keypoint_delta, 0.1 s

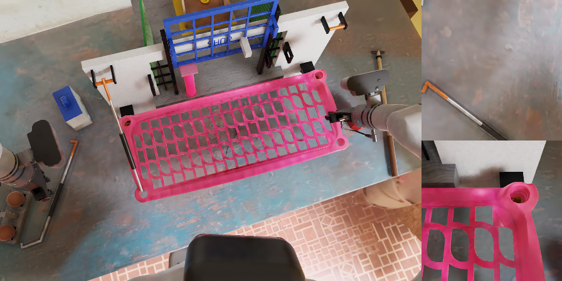R 350 860 338, -11 91 40, 97 0 26, 16. L -399 793 124, -7 100 -4, 43 0 -90, 29. Camera 992, 0 96 29, 100 0 0

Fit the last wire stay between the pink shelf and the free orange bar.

R500500500515500504485500496 L467546483528500508494499496
